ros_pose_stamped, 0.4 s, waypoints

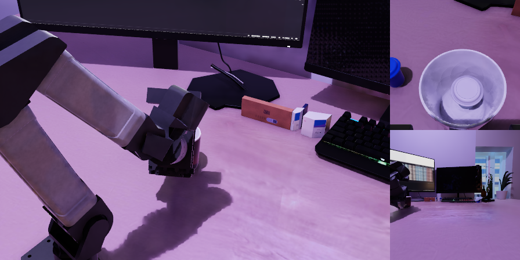R 274 20 27, 71 40 -57, 47 -88 -3, 26. Camera -336 -441 611, 70 47 -54, 56 -83 0
pose: {position: {x: 0.2736, y: 0.0195, z: 0.0266}, orientation: {x: -0.863, y: -0.208, z: -0.444, w: 0.126}}
gripper: {position: 0.0259}

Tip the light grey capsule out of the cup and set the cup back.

pose: {position: {x: 0.2787, y: 0.0158, z: 0.0261}, orientation: {x: -0.863, y: -0.202, z: -0.449, w: 0.112}}
gripper: {position: 0.0000}
